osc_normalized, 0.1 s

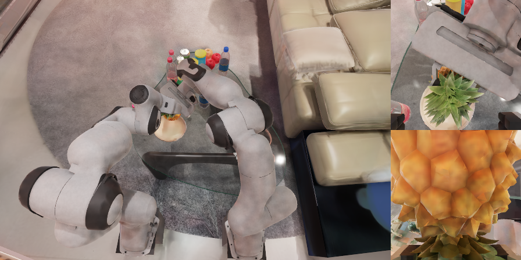R 500 143 219, -57 66 -49, -61 -74 -28, 54. L 447 155 317, 47 -13 -87, -26 -97 0, 78. Camera -181 -21 1175, 51 2 -86, 4 -100 0

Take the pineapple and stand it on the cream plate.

[0.000, 0.000, 0.000, 0.000, 0.000, 0.000, 0.66, 0.000, 0.000, 0.000, 0.000, 0.000, 0.000, -1.00]
